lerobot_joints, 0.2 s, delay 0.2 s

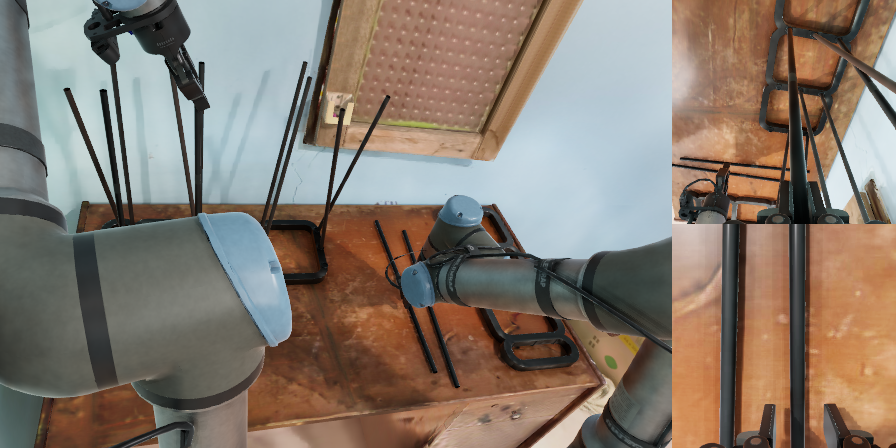R joints -73 -105 -124 -41 89 195, 490 -304 34, 0 0 -100, -3 100 0, 34. L joints -78 -105 -59 -109 63 272, 618 186 461, 8 -42 -91, 98 18 0, 12. Camera -110 198 920, 67 -28 -69, -20 -96 20
{"right_j1.pos": -73.1, "right_j2.pos": -104.5, "right_j3.pos": -123.9, "right_j4.pos": -40.7, "right_j5.pos": 88.7, "right_j6.pos": 195.1, "right_grip.pos": 39, "left_j1.pos": -77.7, "left_j2.pos": -104.7, "left_j3.pos": -58.5, "left_j4.pos": -108.5, "left_j5.pos": 63.5, "left_j6.pos": 272.5, "left_grip.pos": 13}

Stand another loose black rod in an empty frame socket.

{"right_j1.pos": -73.3, "right_j2.pos": -105.5, "right_j3.pos": -124.1, "right_j4.pos": -39.5, "right_j5.pos": 88.7, "right_j6.pos": 195.0, "right_grip.pos": 39, "left_j1.pos": -77.7, "left_j2.pos": -104.6, "left_j3.pos": -58.9, "left_j4.pos": -108.2, "left_j5.pos": 63.5, "left_j6.pos": 272.4, "left_grip.pos": 0}
